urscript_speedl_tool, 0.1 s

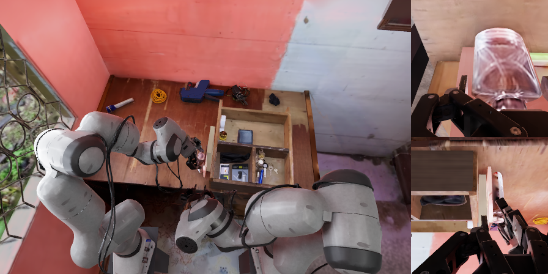R -24 1040 340, 10 67 74, -99 0 13, 36. L -23 1137 516, 46 88 -7, 14 0 99, 87. Camera 1224, 0 87 49, 100 0 0

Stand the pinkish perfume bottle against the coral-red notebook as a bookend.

speedl(in_tool([0.000, 0.000, 0.000, 0.00, 0.00, 0.00]), a=5) # right
rq_move(151) # right
speedl(in_tool([-0.011, 0.005, -0.082, 0.00, 0.00, 0.00]), a=5) # left
rq_move(0) # left
